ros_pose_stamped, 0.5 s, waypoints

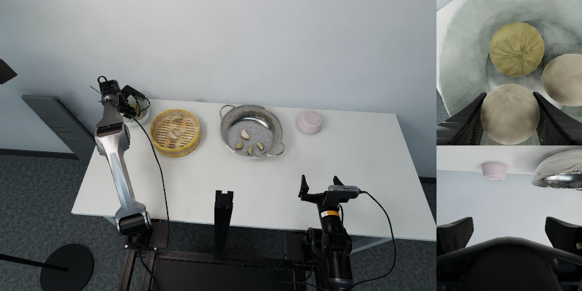R 186 -297 187, 97 1 -25, -3 100 -4, 99. L 511 498 43, 21 9 -97, -43 -89 -17, 44. Camera -188 26 981, 52 3 -86, 8 -100 1
right_pose: {position: {x: 0.1861, y: -0.2965, z: 0.1869}, orientation: {x: -0.024, y: 0.791, z: -0.009, w: 0.611}}
right_gripper: {position: 0.0992}
left_pose: {position: {x: 0.5110, y: 0.4984, z: 0.0427}, orientation: {x: -0.967, y: 0.229, z: -0.095, w: 0.068}}
left_gripper: {position: 0.0444}

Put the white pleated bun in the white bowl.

right_pose: {position: {x: 0.1861, y: -0.2966, z: 0.1871}, orientation: {x: -0.024, y: 0.791, z: -0.010, w: 0.612}}
left_pose: {position: {x: 0.5166, y: 0.4964, z: 0.0304}, orientation: {x: -0.966, y: 0.233, z: -0.094, w: 0.065}}
left_gripper: {position: 0.0571}
